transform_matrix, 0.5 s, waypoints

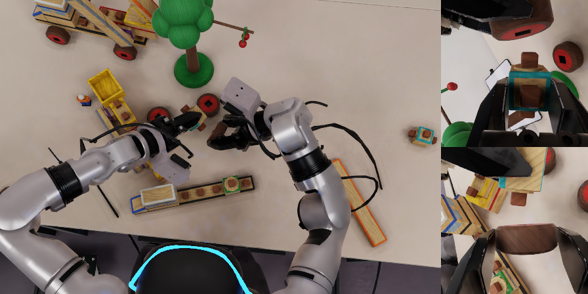R 326 -5 109, -1 74 -67, 86 -33 -39, 51. L 343 44 123, 59 -63 -50, -15 53 -84, 31. Camera 75 -31 917, 27 2 -96, 9 -100 0
right matrix: 0.512 0.859 -0.013 0.326 0.579 -0.333 0.744 -0.005 0.635 -0.389 -0.668 0.109; gripper: 0.051
left matrix: -0.792 -0.150 0.592 0.343 -0.571 0.528 -0.629 0.044 -0.218 -0.836 -0.503 0.123; gripper: 0.031

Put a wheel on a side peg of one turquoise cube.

right matrix: 0.513 0.858 -0.018 0.327 0.576 -0.329 0.749 -0.003 0.636 -0.395 -0.663 0.110; gripper: 0.011
left matrix: -0.785 -0.150 0.601 0.344 -0.579 0.523 -0.626 0.045 -0.220 -0.839 -0.497 0.124; gripper: 0.000
